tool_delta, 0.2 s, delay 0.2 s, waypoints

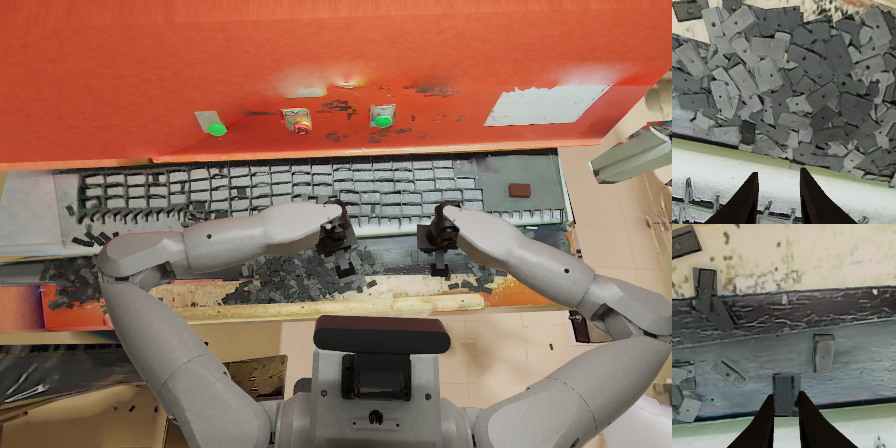R 256 1218 423, -1 100 0, -100 -1 3, 15. L -6 1174 407, 0 100 1, -95 0 -31, 25. Camera 1351, 0 93 38, 100 0 0

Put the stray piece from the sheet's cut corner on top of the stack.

R500514513500499501497 L500500500500500500501
